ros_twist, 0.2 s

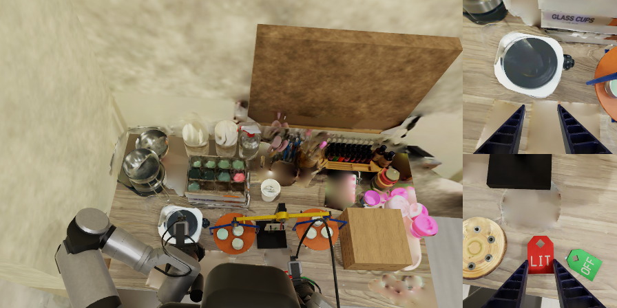R 228 -204 43, 49 9 -87, 17 -98 -1, 35. L 311 154 132, 57 8 -82, 14 -99 0, 46. Camera 31 14 1301, 48 1 -88, 7 -100 2

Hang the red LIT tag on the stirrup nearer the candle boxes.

right_twist: {linear: {x: 0.006, y: 0.018, z: 0.030}, angular: {x: -0.07, y: -0.31, z: 0.17}}
right_gripper: {position: 0.000}
left_twist: {linear: {x: 0.000, y: 0.000, z: 0.000}, angular: {x: 0.00, y: 0.00, z: 0.00}}
left_gripper: {position: 0.046}
